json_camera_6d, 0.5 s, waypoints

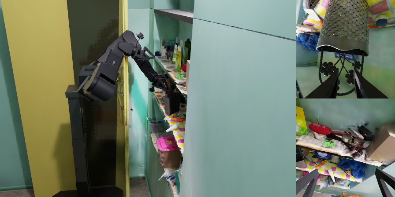R 12 -223 1484, 92 30 25, 24 7 -97, 99. L 127 -72 1930, 66 66 -36, 59 -17 79, 26. Camera 758, 0 -94 -34
{"right": {"position": [0.012, -0.223, 1.484], "rotation": [0.311, -0.950, 0.008, 0.238, 0.069, -0.969], "gripper": 0.099}, "left": {"position": [0.127, -0.072, 1.930], "rotation": [-0.457, 0.736, 0.499, 0.593, -0.166, 0.788], "gripper": 0.026}}

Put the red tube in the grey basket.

{"right": {"position": [0.012, -0.223, 1.484], "rotation": [0.311, -0.950, 0.008, 0.238, 0.069, -0.969], "gripper": 0.099}, "left": {"position": [0.090, -0.090, 1.965], "rotation": [-0.824, 0.533, 0.191, 0.216, -0.017, 0.976], "gripper": 0.026}}
